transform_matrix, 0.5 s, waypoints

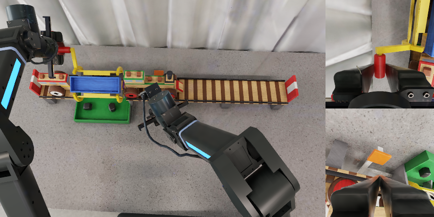R 414 25 85, 52 27 -81, -46 89 0, 0. L 582 324 191, 49 -4 -87, -87 4 -49, 20. Camera 150 3 845, 33 1 -94, -1 -100 -1
right matrix: -0.716 -0.464 0.522 0.414 -0.377 0.886 0.270 0.025 -0.587 -0.003 -0.809 0.085; gripper: 0.000
left matrix: -0.053 -0.870 0.489 0.582 -0.998 0.038 -0.040 0.324 0.016 -0.491 -0.871 0.191; gripper: 0.020

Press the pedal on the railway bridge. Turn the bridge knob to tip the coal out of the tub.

right matrix: -0.711 -0.476 0.518 0.414 -0.391 0.879 0.272 0.025 -0.585 -0.009 -0.811 0.086
left matrix: -0.047 -0.869 0.493 0.604 -0.999 0.037 -0.030 0.322 0.008 -0.494 -0.869 0.167; gripper: 0.000
